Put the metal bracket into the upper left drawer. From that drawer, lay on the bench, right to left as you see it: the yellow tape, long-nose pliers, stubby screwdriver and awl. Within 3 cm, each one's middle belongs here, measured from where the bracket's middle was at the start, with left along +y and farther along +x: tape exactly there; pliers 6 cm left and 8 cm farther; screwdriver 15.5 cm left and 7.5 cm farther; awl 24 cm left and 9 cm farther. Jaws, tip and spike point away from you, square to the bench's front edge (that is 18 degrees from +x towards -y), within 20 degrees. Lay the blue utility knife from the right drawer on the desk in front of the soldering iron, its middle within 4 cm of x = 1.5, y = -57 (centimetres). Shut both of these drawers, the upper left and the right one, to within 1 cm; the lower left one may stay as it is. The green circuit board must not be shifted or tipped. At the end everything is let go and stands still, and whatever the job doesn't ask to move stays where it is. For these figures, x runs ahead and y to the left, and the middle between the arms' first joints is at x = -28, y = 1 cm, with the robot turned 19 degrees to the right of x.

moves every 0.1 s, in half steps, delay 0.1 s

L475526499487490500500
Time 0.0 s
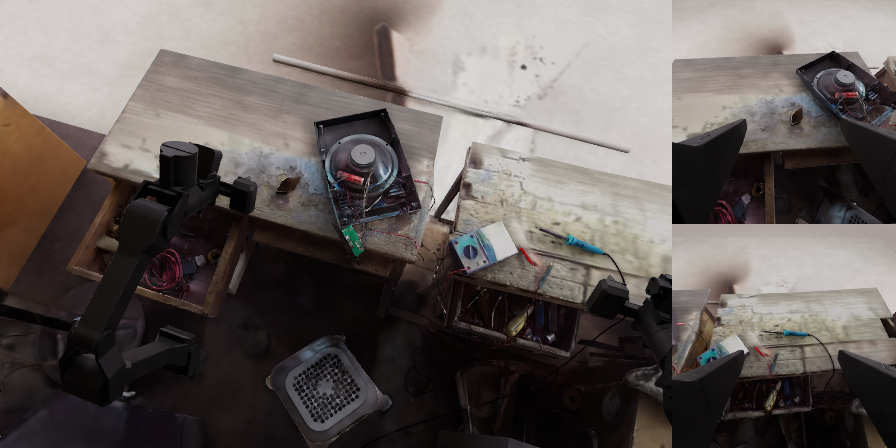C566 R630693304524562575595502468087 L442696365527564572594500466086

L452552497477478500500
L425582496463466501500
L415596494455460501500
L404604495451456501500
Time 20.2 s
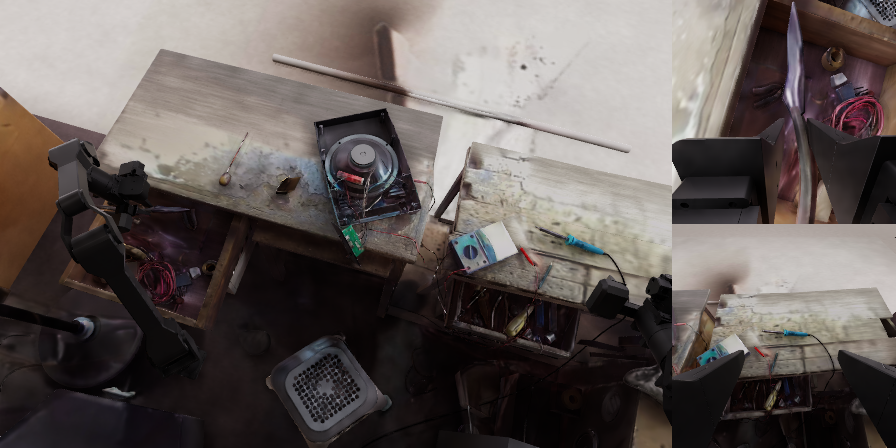C566 R630693304524562575595502468087 L382755377538592502510498401017

L612482571498438499490
L614494572500438500490
L616492572500438500490
L614490572500438500490
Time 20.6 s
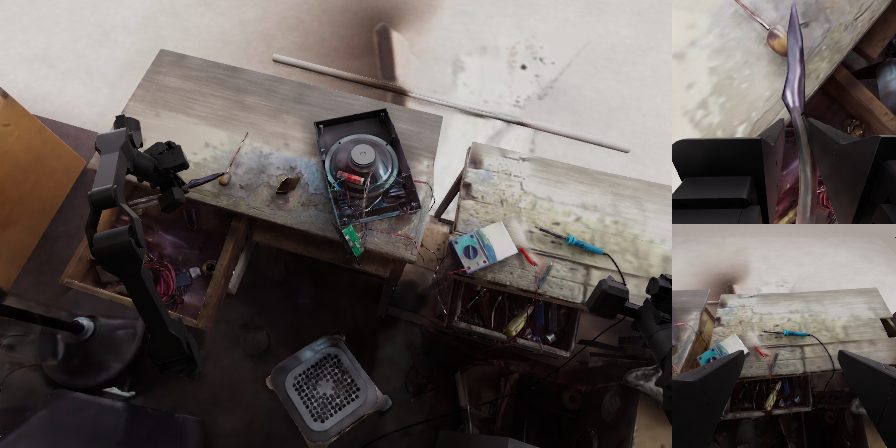C566 R630693304524562575595502468087 L405752390533593517551497414017

L614492572500440500490
L612492571500440500490
L612494573500438500490
L612492573502440501490
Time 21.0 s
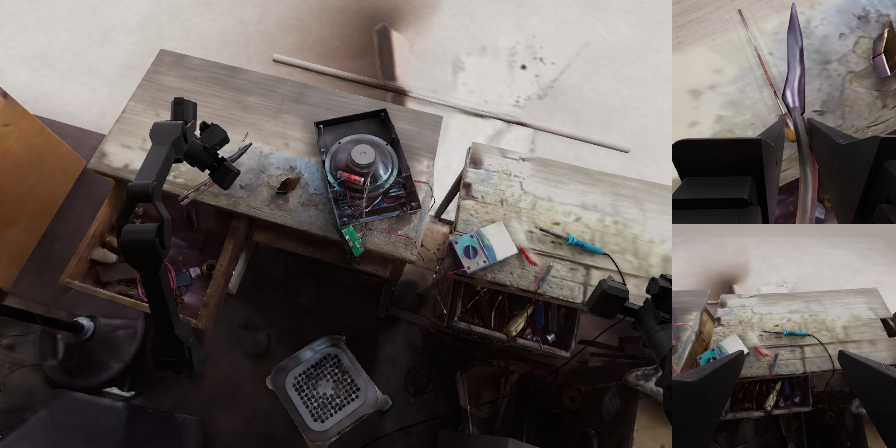C566 R630693304524562575595502468087 L428752404522594527582498442017

L614492572503440499490
L591520559502456501490
L565550543500470500490
L533564525500488500490
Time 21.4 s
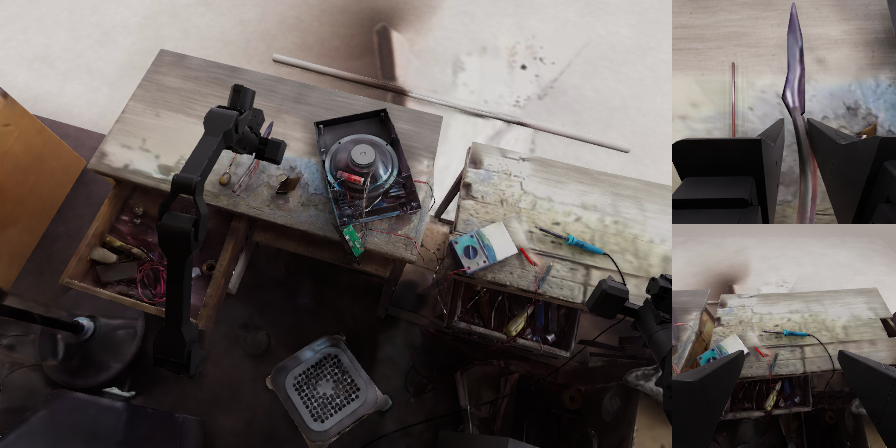C566 R630693304524562575595502468087 L447756416511594532595499470017

L518556515
L506536507
L503526503
L500514500
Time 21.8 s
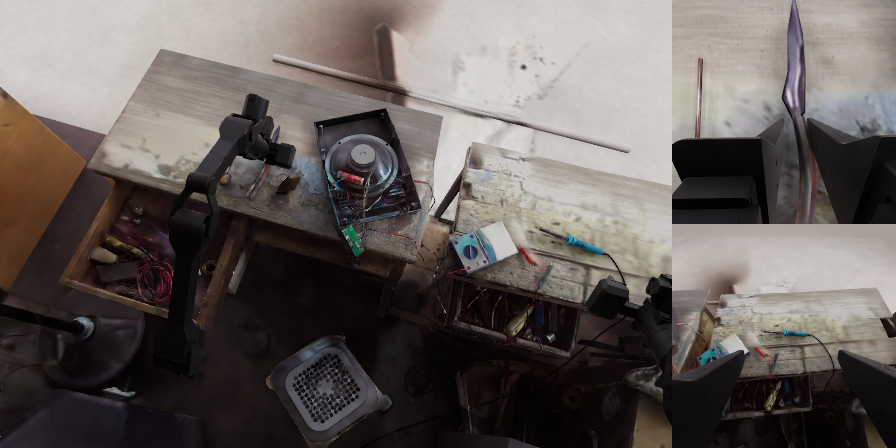C566 R630693304524562575595502468087 L449765418510594534596500472017

L501508498
L501506498
L498504499
hold
L500502500498500499540
L498504499498500499540
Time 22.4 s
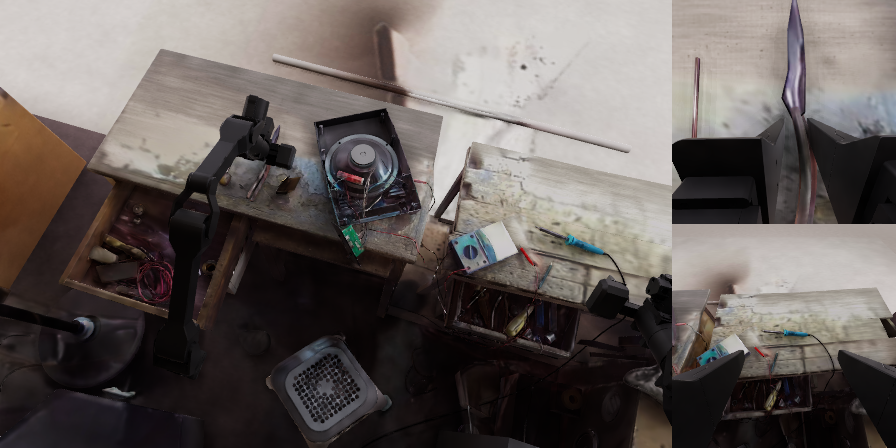C566 R630693304524562575595502468087 L449765418510594534596500472020

L498502499499500502535
L496502499499498502514
hold
hold
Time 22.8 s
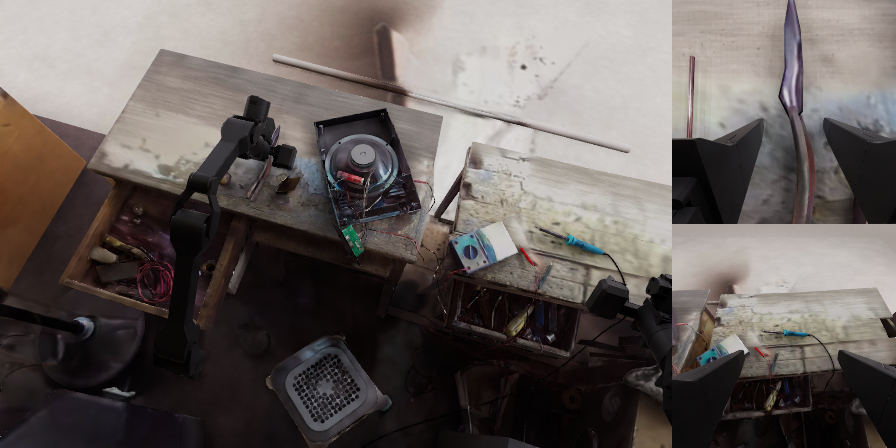C566 R630693304524562575595502468087 L449765418510594533596500472055

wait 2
L498470493
L497444486
L513432460494522504500
L527436438488542509500
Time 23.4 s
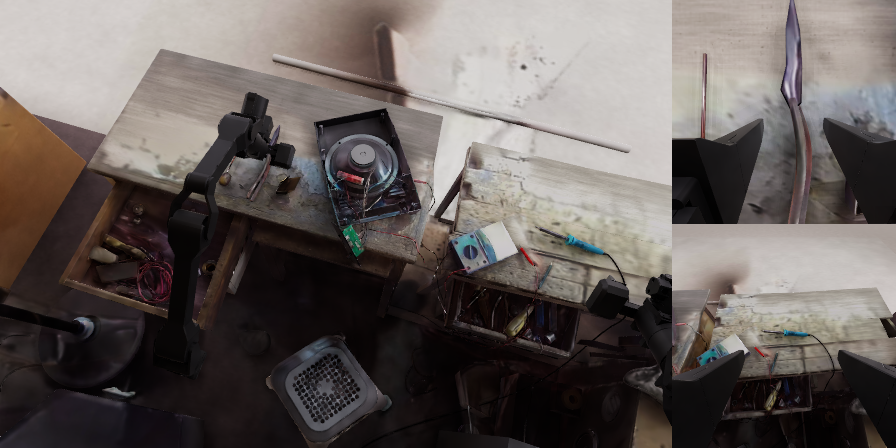C566 R630693304524562575595502468087 L448758414510595531595500470055

L547460413481562512500
L557474404476572514500
L550484416478564513500
L541484434483552511500
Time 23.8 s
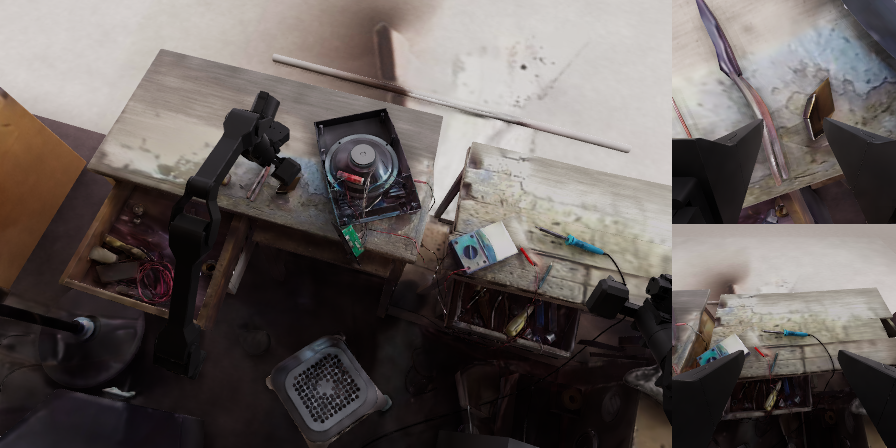C566 R630693304524562575595502468087 L459751395511599509569499427055

L521492467492526505500
L509494488499510502500
L502496501
L501496503
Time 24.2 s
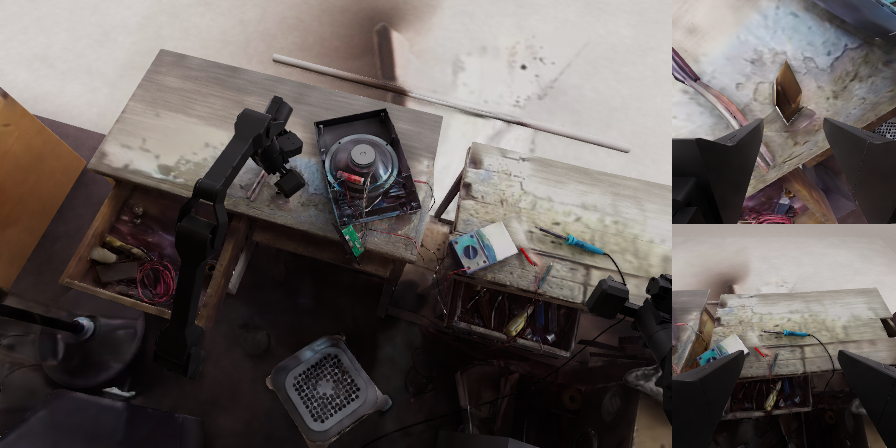C566 R630693304524562575595502468087 L460751392510599505563498422055

L501496503
L504496499
L502496501
hold
hold
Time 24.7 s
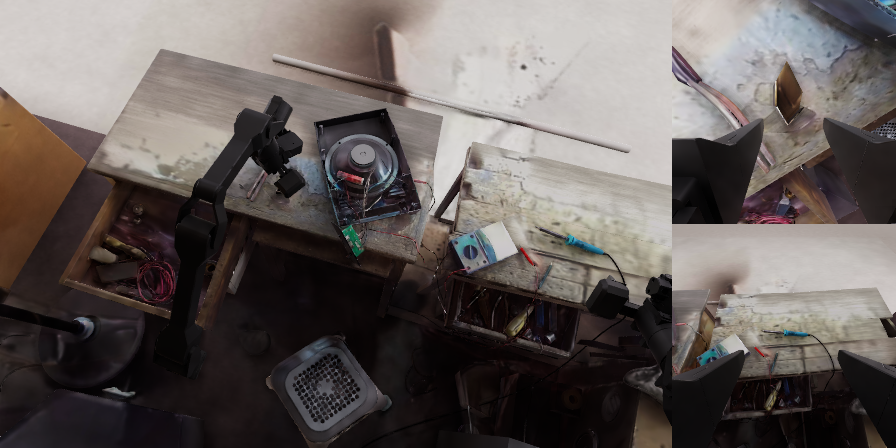C566 R630693304524562575595502468087 L460750392510599506563498422055

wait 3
L503526503
L507550509
L506552507
L505542504
L503530503
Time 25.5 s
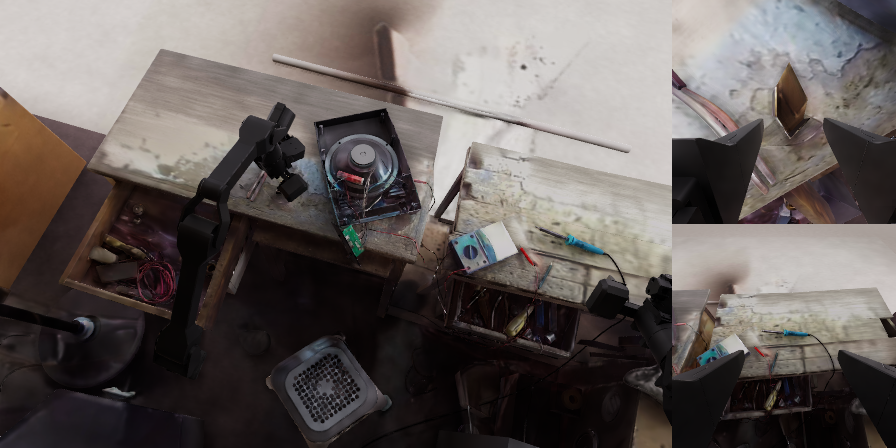C566 R630693304524562575595502468087 L462759393510599506563499422055

L503528503
L502528505
L503528503
L500518500
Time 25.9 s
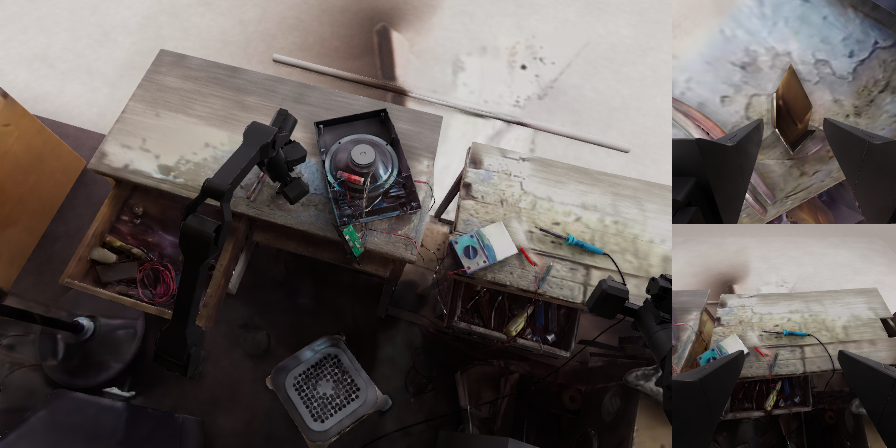C566 R630693304524562575595502468087 L462765394510599506563499422055

L500506500
L497500501500498500460
L500500500498498499460
L500500500500500500460
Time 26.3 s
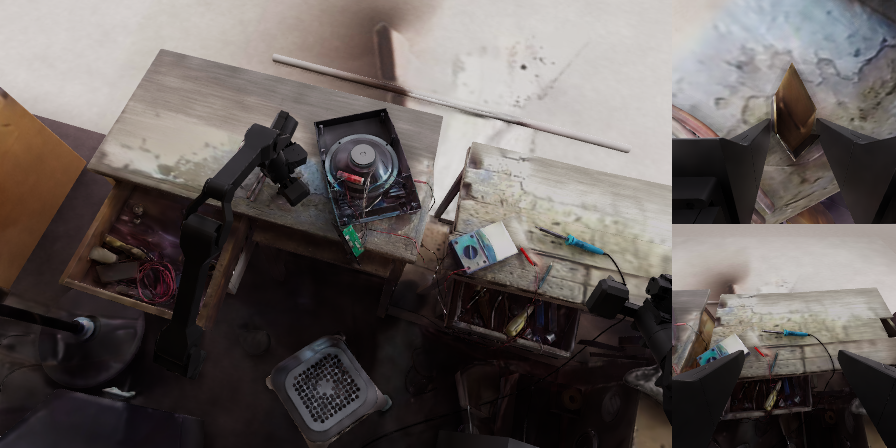C566 R630693304524562575595502468087 L462765394510599506563498423037

L500502500500500500464
L498502499500500500464
L500500500500500500464
L499484497
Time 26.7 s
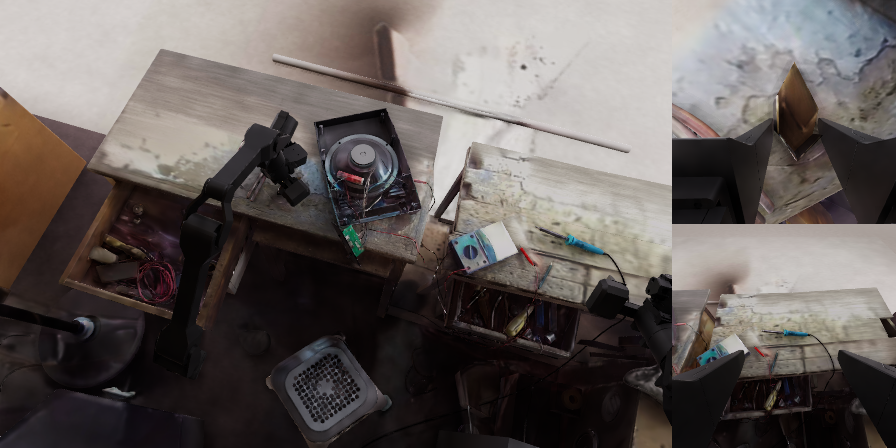C566 R630693304524562575595502468087 L462766394510599506563499423037

L499468496
L498450495
L498440493
L497442490
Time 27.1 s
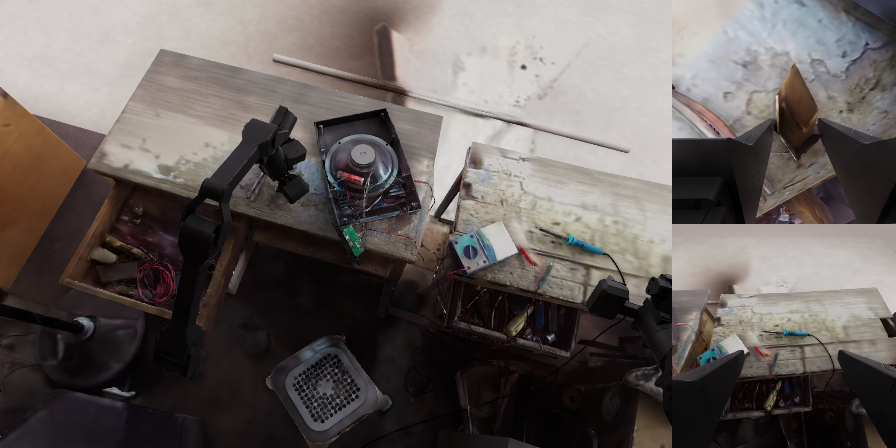C566 R630693304524562575595502468087 L462757393510599506563498423037

L496446492
L499470496
L499488497
hold
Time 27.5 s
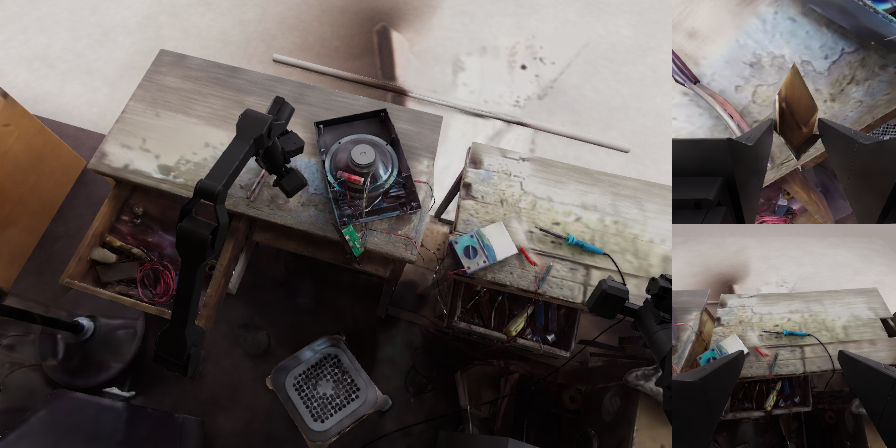C566 R630693304524562575595502468087 L461751392510599506563498422037

hold
hold
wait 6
L469502493501510498490
L435504485503520499490
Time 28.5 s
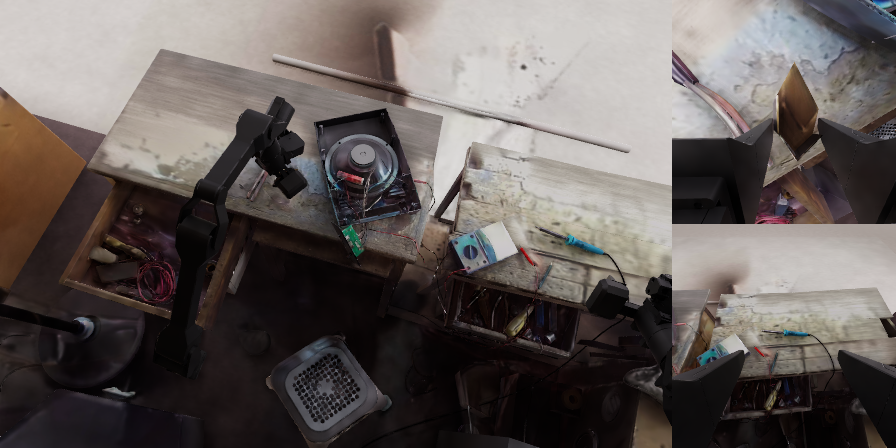C566 R630693304524562575595502468087 L460751391510599506562498422037

L396508475504532501490
L377508470506538502490
L367512466506540500490
L367510468506540500490
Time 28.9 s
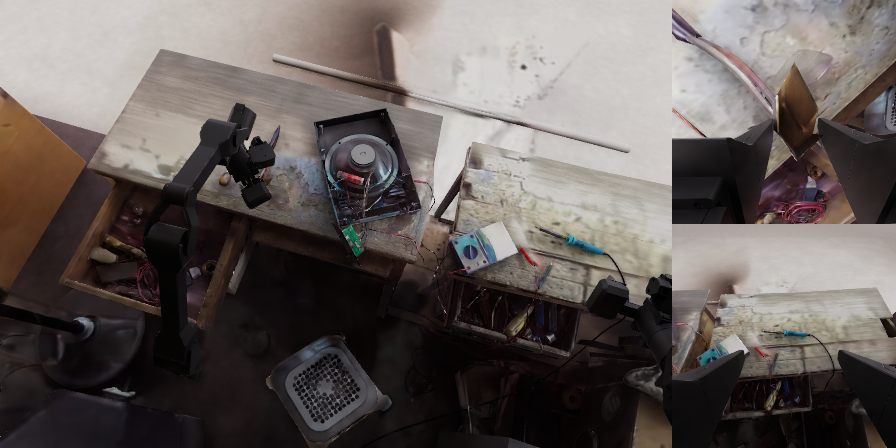C566 R630693304524562575595502468087 L436752386512599507541501409037

L370510465506542502490
L370508465506544500490
L370508465506542500490
L367510466506540500490
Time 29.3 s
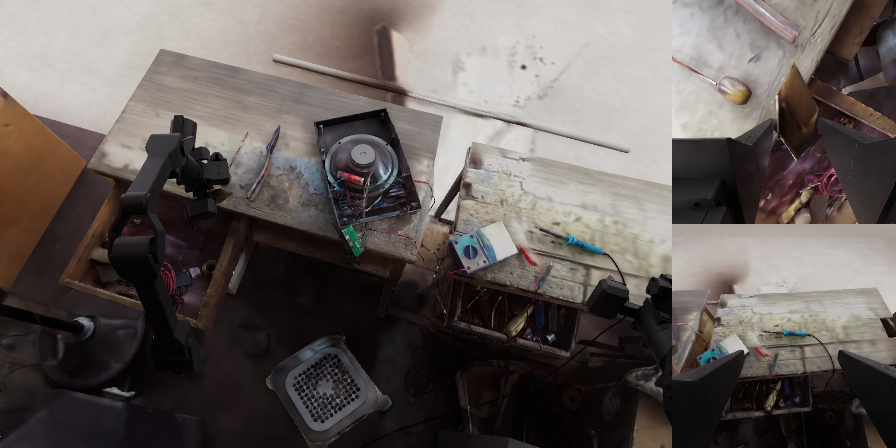C566 R630693304524562575595502468087 L410753379516599507513505401037

L369512467506542502490
L369514467506542500490
L381542469508538501490
L394568476511532500490
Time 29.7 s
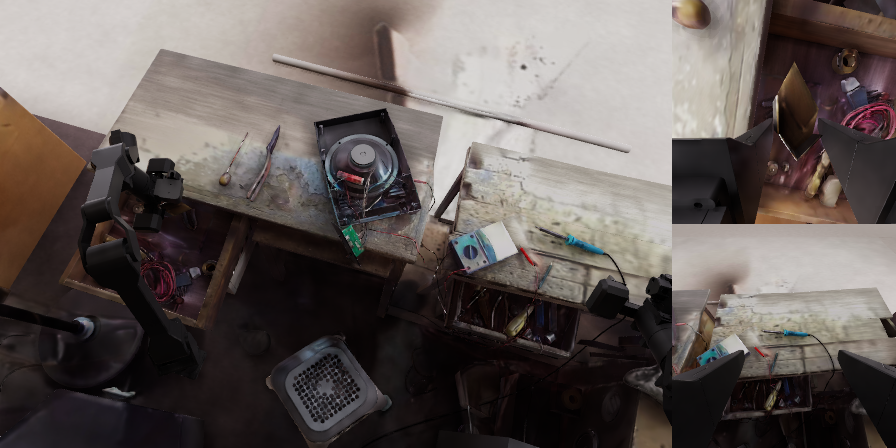C566 R630693304524562575595502468087 L384757373518598508485511402037

L423602483511524500490
L444620490511518498490
L473622499509512499490
L485612505507508498490
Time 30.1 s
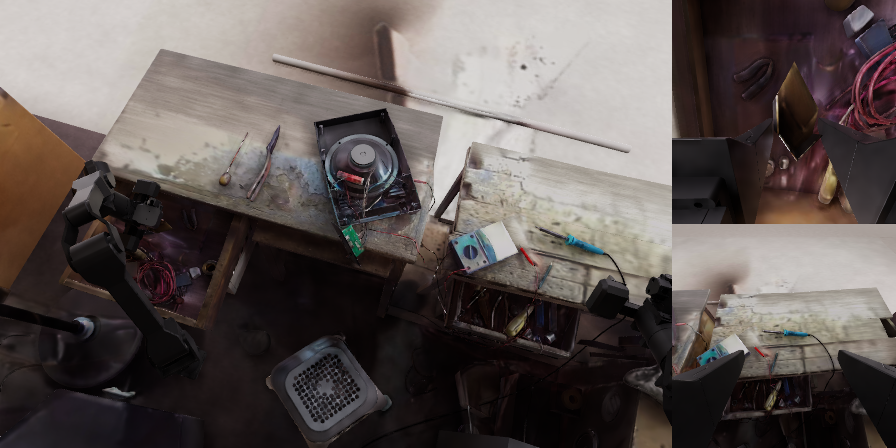C566 R630693304524562575595502468087 L372779370521597513473518405037

L499584508
L505564510
L506542507
L503530503
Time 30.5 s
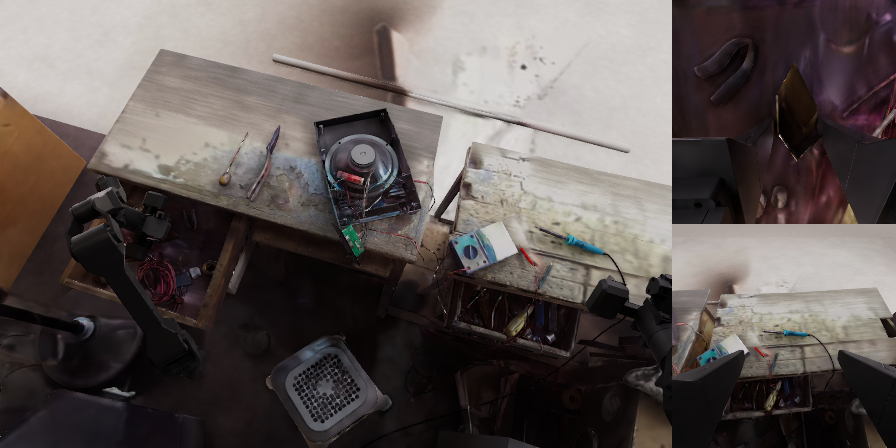C566 R630693304524562575595502468087 L373793372521597514471520406037

L502514501
L500506500
L499504497
hold
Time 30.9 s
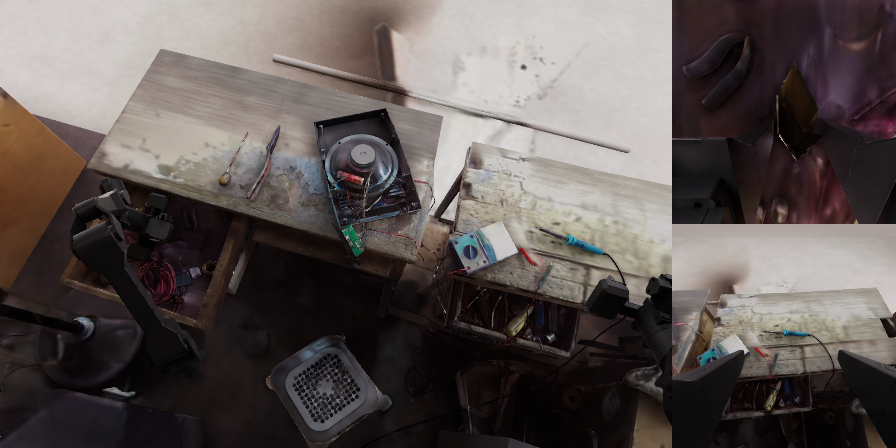C566 R630693304524562575595502468087 L373795372522597514471520406037

L500502500500500500522
L501502498500500500522
L501502498499500502521
hold
hold
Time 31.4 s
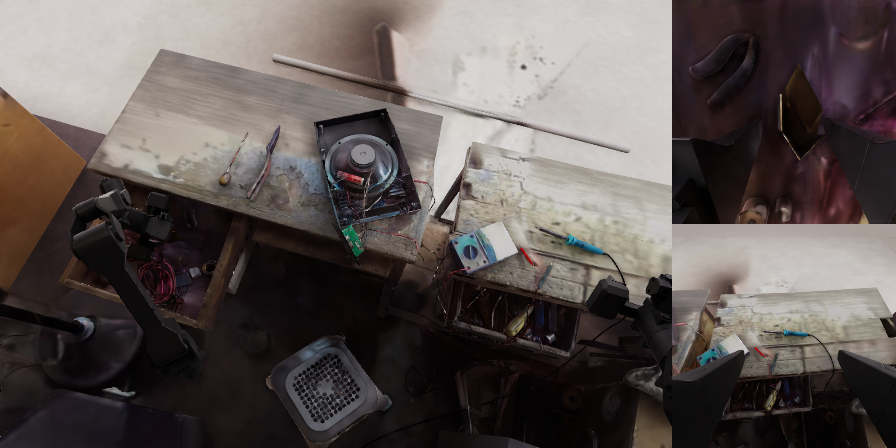C566 R630693304524562575595502468087 L373795373521597515471521407057

hold
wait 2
L498470495
L497442490
L518428475498498499500
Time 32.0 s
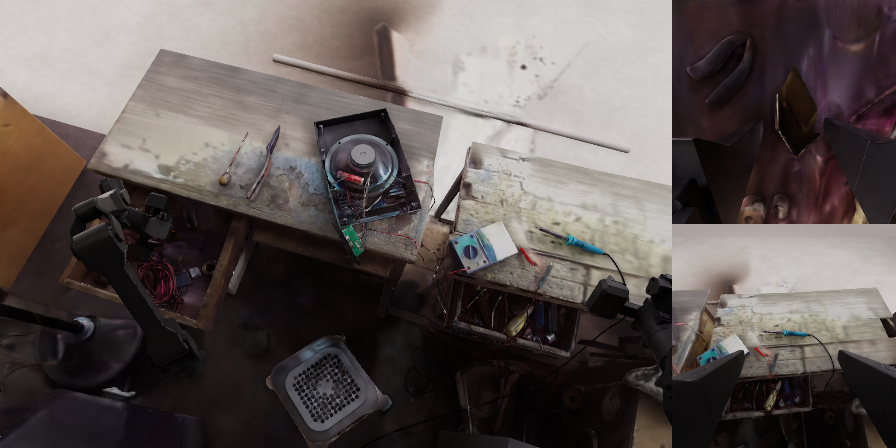C566 R630693304524562575595502468087 L373790371521597513472518406057

L539432463499498497500
L573464439495498496500
L596488429491496497500
L607500422491494497500
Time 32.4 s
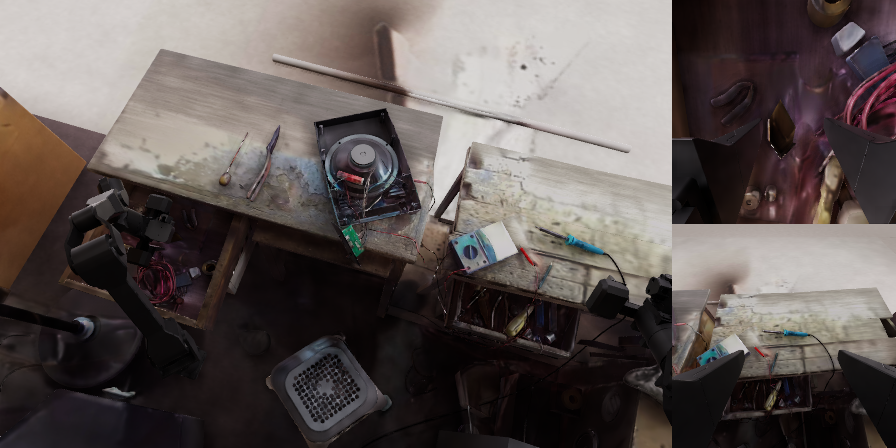C566 R630693304524562575595502468087 L386782360523597509474516405057

L605498423491494495500
L584500439493496495500
L565498456494498498500
L534498478
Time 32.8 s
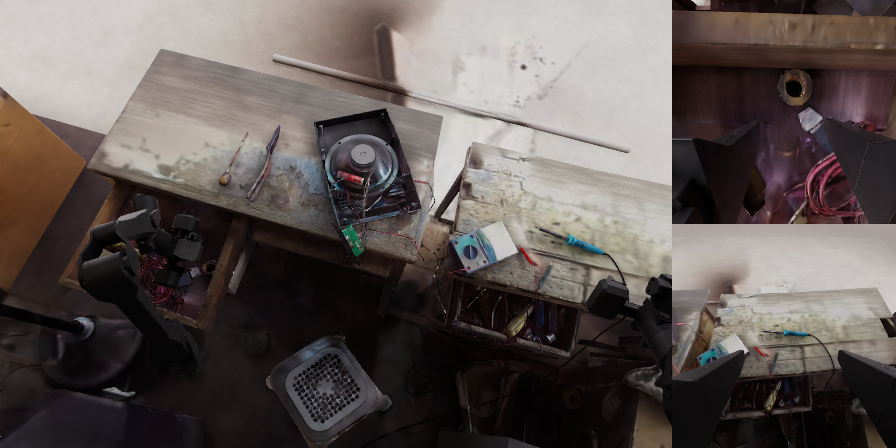C566 R630693304524562575595502468087 L403781347525597504477510403057

L511498493
L499498504
L499498502
L499498502
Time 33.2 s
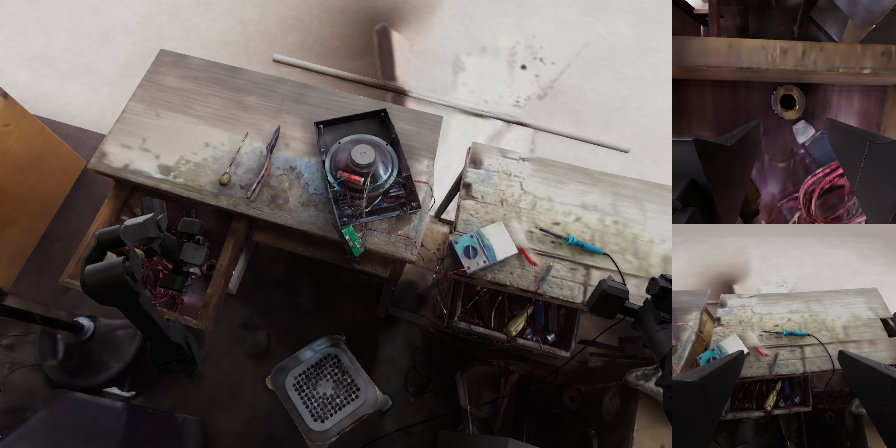C566 R630693304524562575595502468087 L404781346525597504477510403057

L499498502
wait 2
L508526503500496500500
L518550502501494498500
L519556501
L515544501500496500500
L511536504
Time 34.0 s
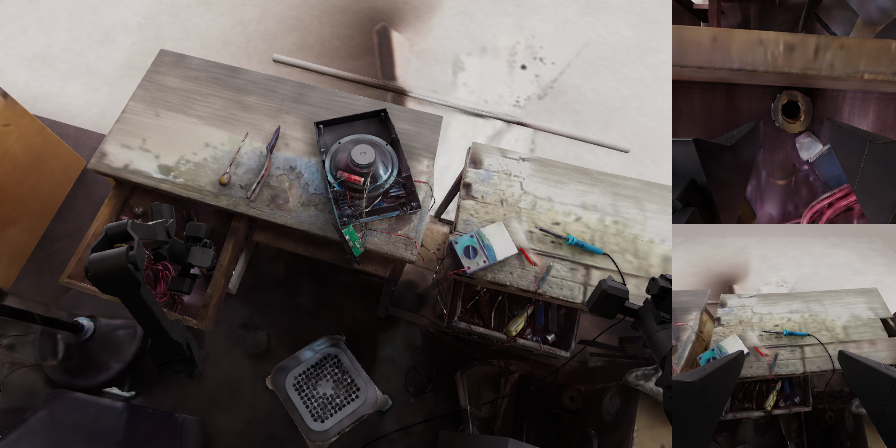C566 R630693304524562575595502468087 L407790346525597506480511403057

L508530503
L508528503
L508528501
L503520499
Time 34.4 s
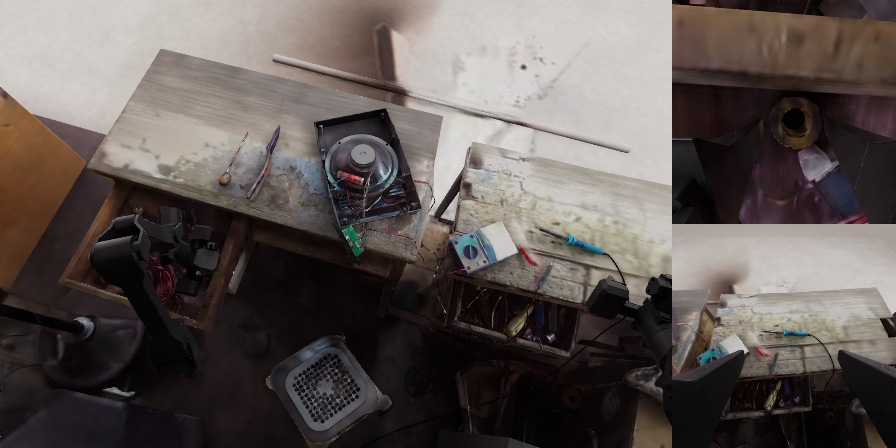C566 R630693304524562575595502468087 L408796347524597506481511402057

L501508498
L501502498501500498495
L501500498501500498495
L501500498500500500490
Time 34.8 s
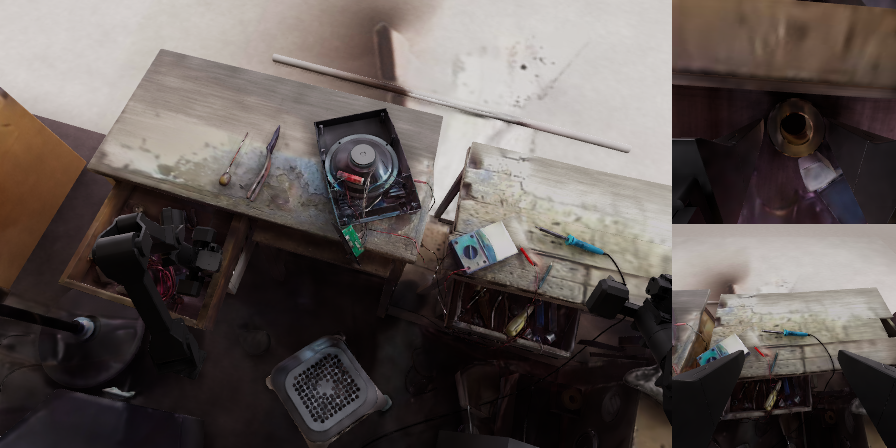C566 R630693304524562575595502468087 L409797347525597506481511402048

L501500498498500499490
L501500498498500499495
L500500500500500500490
L502500501500500500495
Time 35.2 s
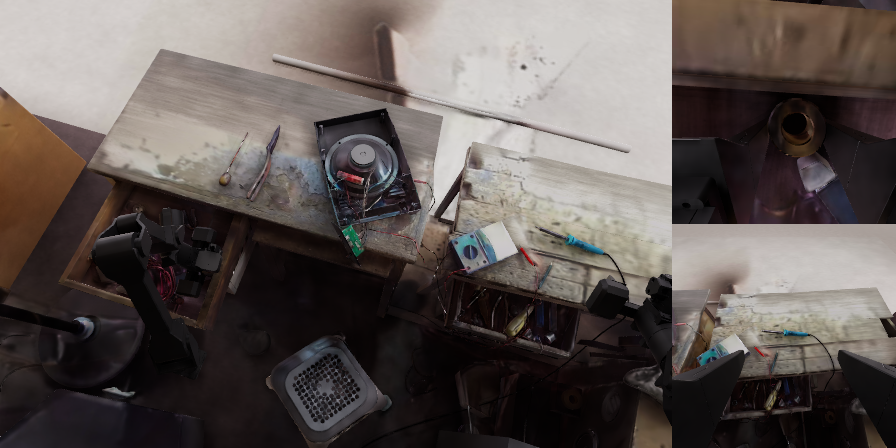C566 R630693304524562575595502468087 L409797346525597506481510402043

L500500500500500500495
L500484500500500500490
L499468502500500500495
L499452502500500500495
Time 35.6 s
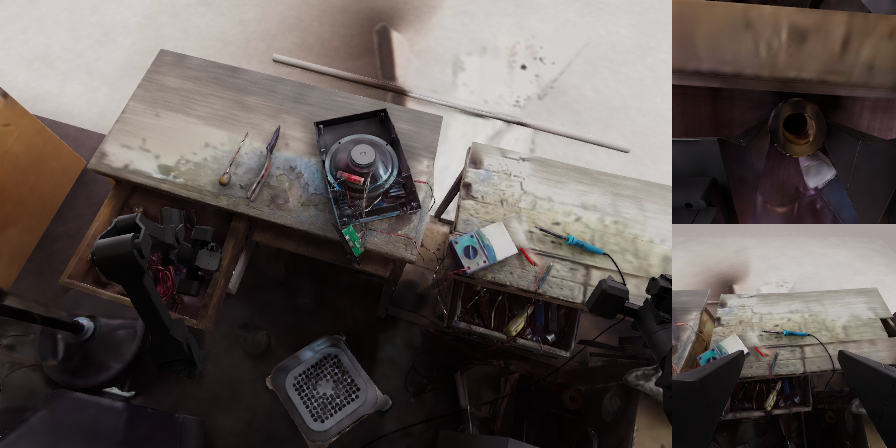C566 R630693304524562575595502468087 L409794347525597506481511402042

L502442501500500500495
L500444500502500501505
L500448500
L500470500
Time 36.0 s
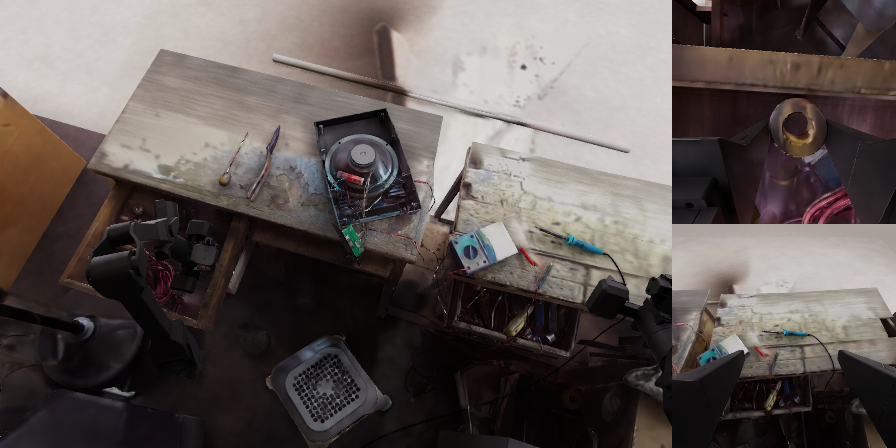C566 R630693304524562575595502468087 L409784347525597506481511402042

L500488500
hold
hold
hold
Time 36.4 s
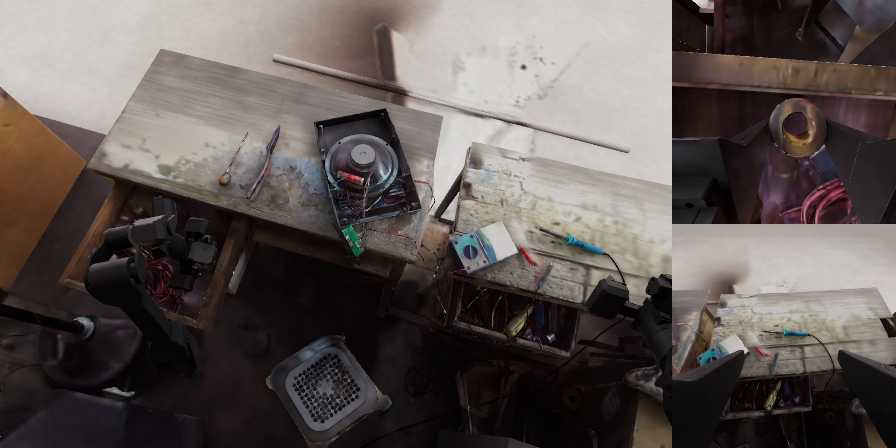C566 R630693304524562575595502468087 L409781347525597506481511402042

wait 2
L505472508496496501500
L512444515493490502500
L520408527490482503500
L528392529486478503500
L546394549489472502500
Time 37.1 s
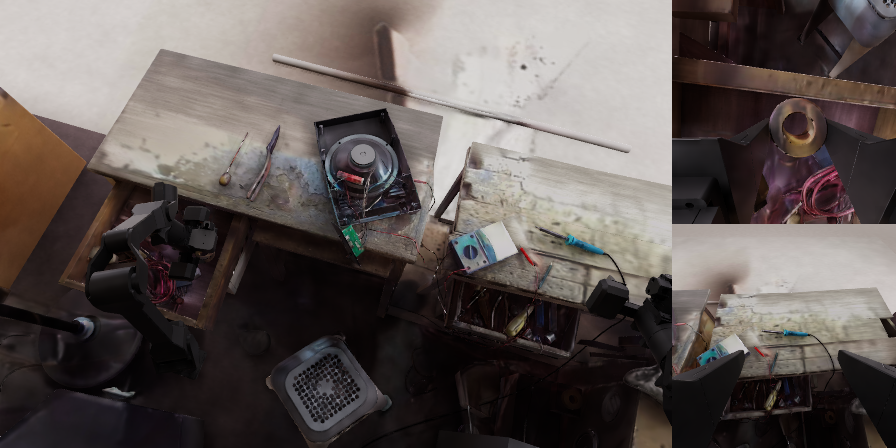C566 R630693304524562575595502468087 L412766352523597502491504400042

L560410556489468500500
L578438573494462500500
L586464578496460501500
L594484581497460501500
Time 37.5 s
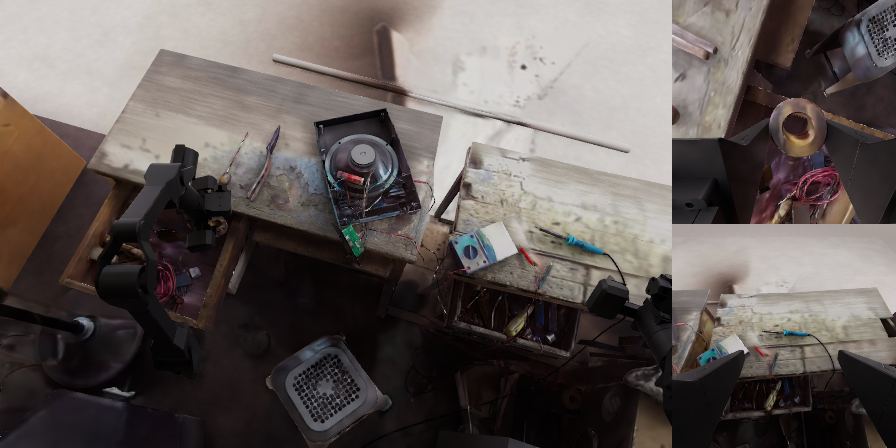C566 R630693304524562575595502468087 L427753365521598501516498401042

L595490584500460500500
L595494584500458500500
L595496584500458500500
L592494585500460500500
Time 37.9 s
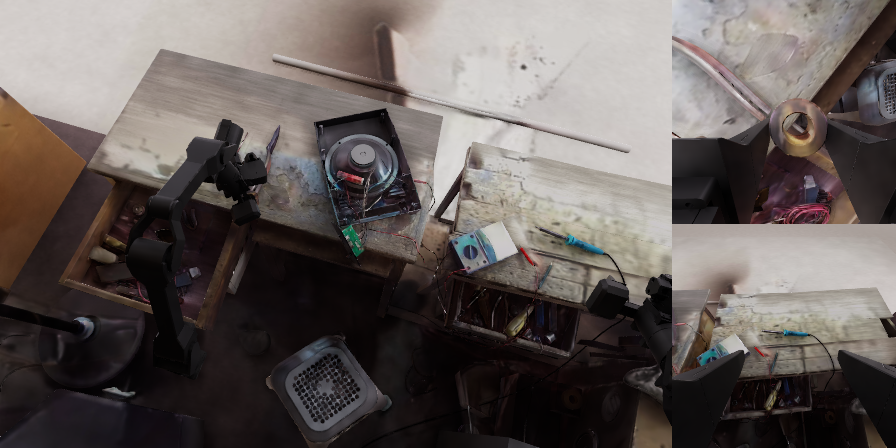C566 R630693304524562575595502468087 L446752381519598507543498410042

L593494583500460500500
L576520566500472500500
L555546552500482500500
L530554530499492502500
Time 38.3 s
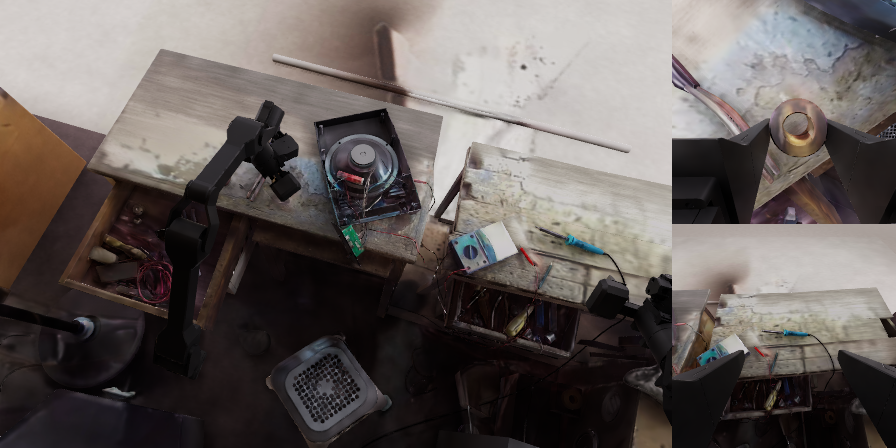C566 R630693304524562575595502468087 L462757395516598509560498420042

L515546518
L507532509
L503528503
L498514499
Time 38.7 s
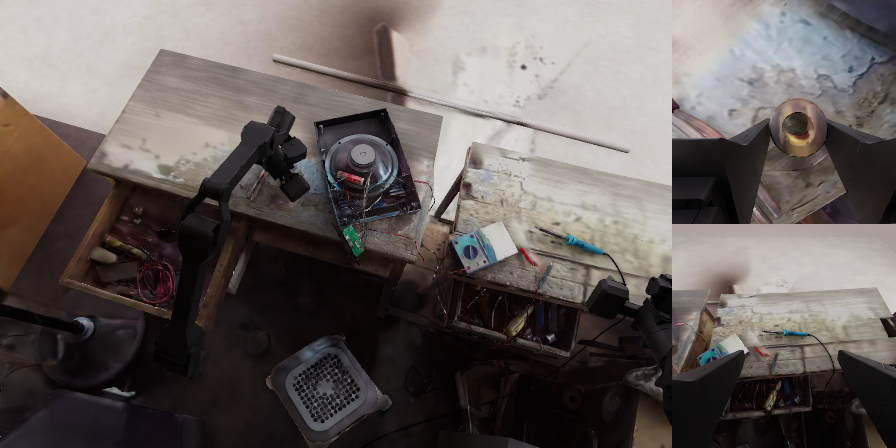C566 R630693304524562575595502468087 L464764397515598510561498421042

L501506498
hold
hold
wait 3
L498500499500500500517
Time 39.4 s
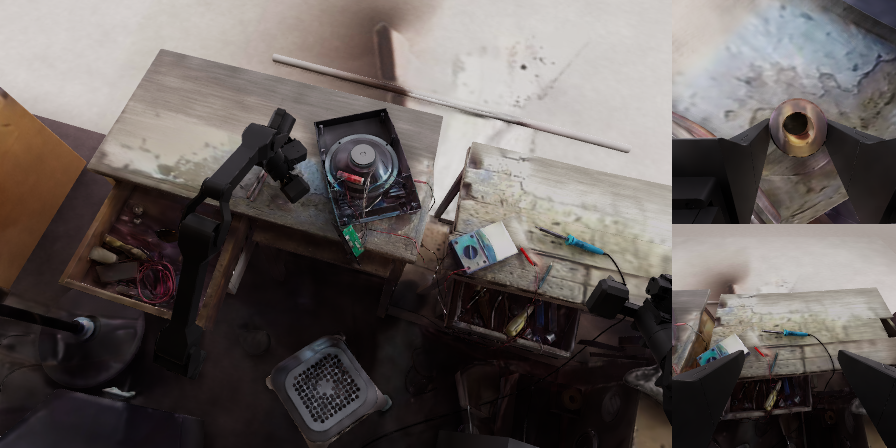C566 R630693304524562575595502468087 L464765397515598510561498421042

L499498502500500500517
L500500500500500500510
hold
hold
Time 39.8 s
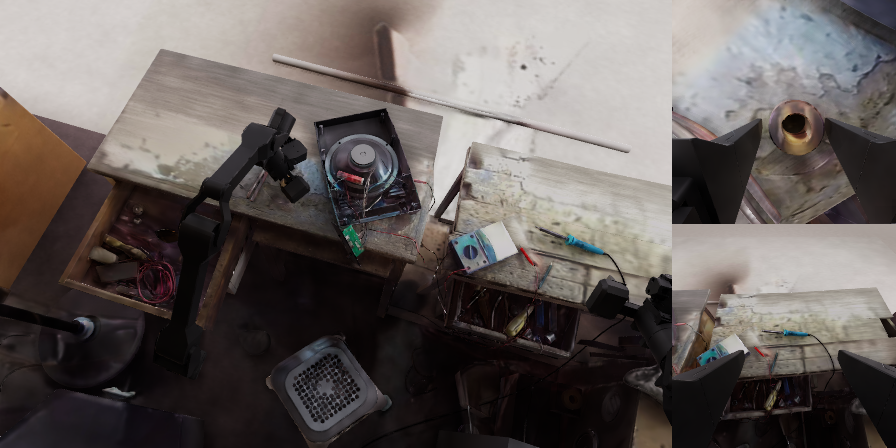C566 R630693304524562575595502468087 L464765397515598510561498421058

hold
hold
L497470497
L490442492
L462432482501508498500
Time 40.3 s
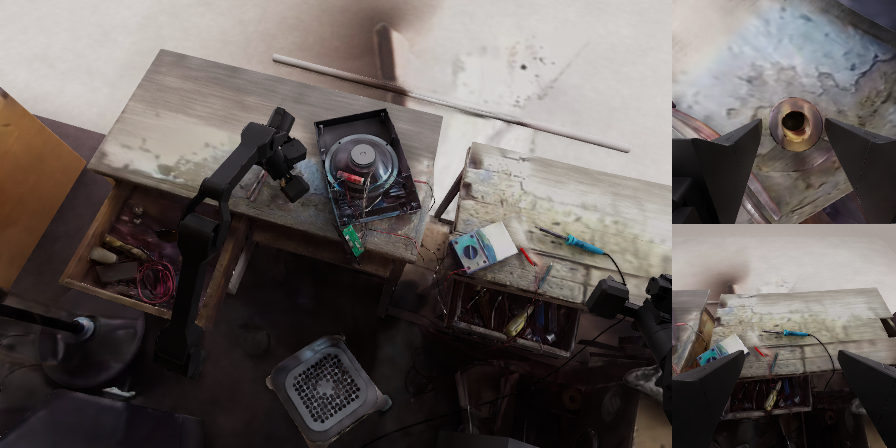C566 R630693304524562575595502468087 L463759396515598510562498421058

L436446472501516498500
L404474465501526498500
L385496460501532498500
L377508459501536498495
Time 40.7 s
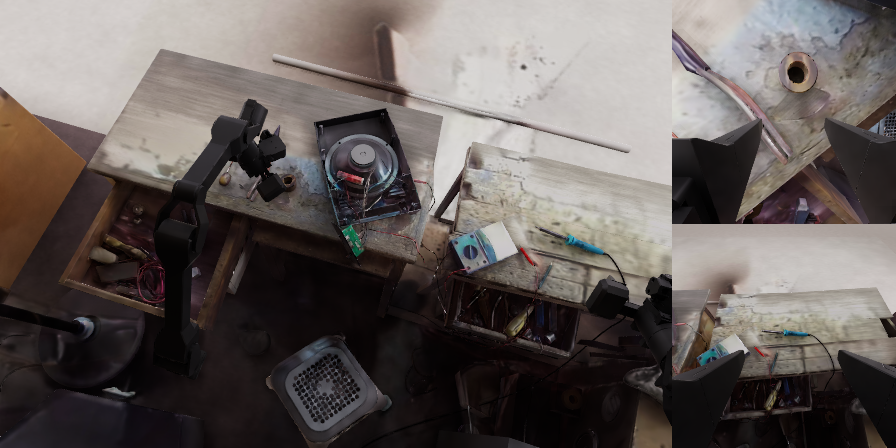C566 R630693304524562575595502468087 L446752390519598508548498412058

L377506459503536499495
L378502460503536499493
L377504459501534496500
L375504458501534496495
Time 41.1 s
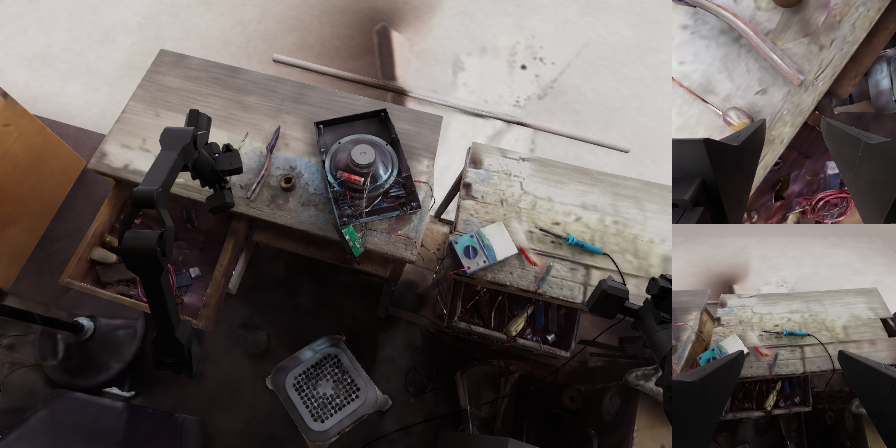C566 R630693304524562575595502468087 L421753382523597504526498403045

L379504458503536497500
L377504457503536499494
L378504460501536498500
L378504460501536496495
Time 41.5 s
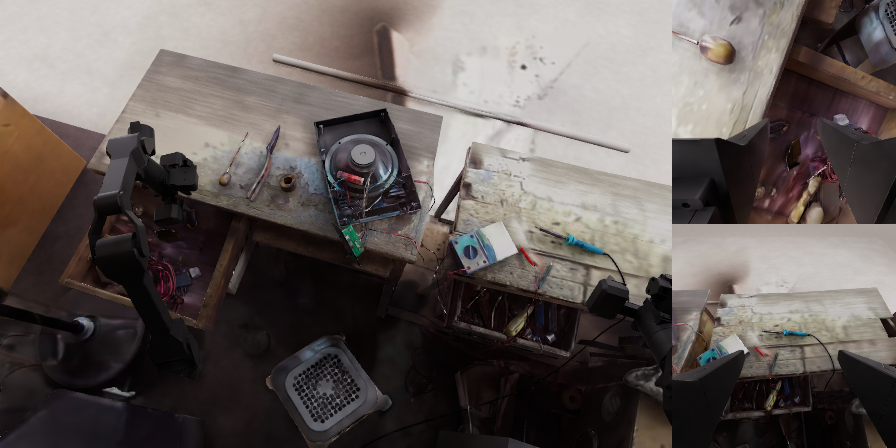C566 R630693304524562575595502468087 L396753375527596501502500400040

L377508459501536496500
L380518462501534496500
L381532463499532496500
L390556468499528491500
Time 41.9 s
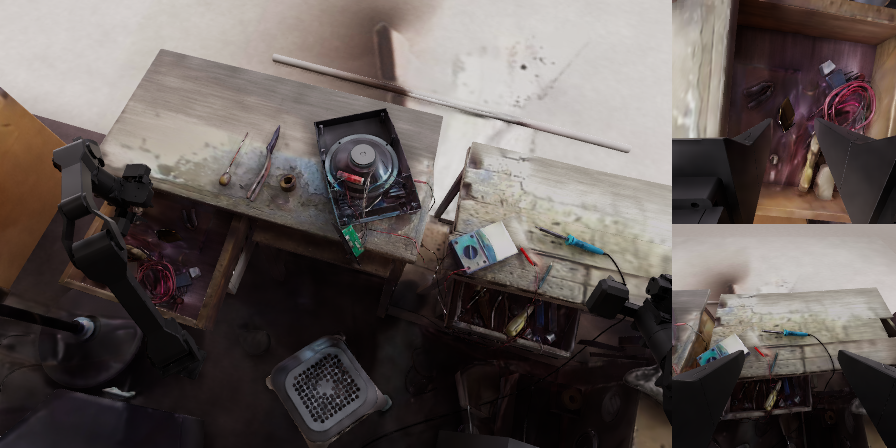C566 R630693304524562575595502468087 L371756367530595495479502402039

L395572472498526489500
L410588478496520488500
L417594482496516488500
L438580488498512489500
